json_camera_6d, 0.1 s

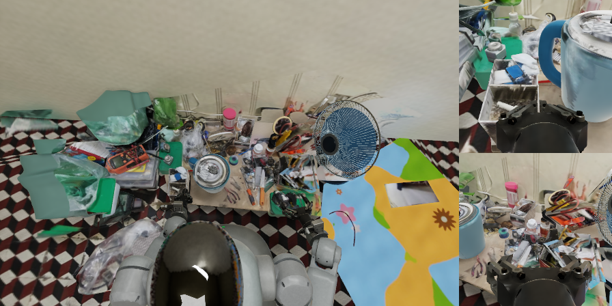R 286 209 1099, -22 -50 84, 96 -25 10, 97. L -238 194 1298, -2 -45 89, 100 1 3, 2. Camera 1368, 1 -39 -92
{"right": {"position": [0.286, 0.209, 1.099], "rotation": [-0.156, -0.829, -0.537, 0.964, -0.247, 0.100], "gripper": 0.097}, "left": {"position": [-0.238, 0.194, 1.298], "rotation": [0.016, -0.892, -0.452, 1.000, 0.005, 0.025], "gripper": 0.002}}

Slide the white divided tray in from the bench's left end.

{"right": {"position": [0.286, 0.209, 1.099], "rotation": [-0.156, -0.829, -0.537, 0.964, -0.247, 0.100], "gripper": 0.097}, "left": {"position": [-0.225, 0.194, 1.298], "rotation": [0.008, -0.893, -0.451, 1.000, 0.006, 0.005], "gripper": 0.000}}
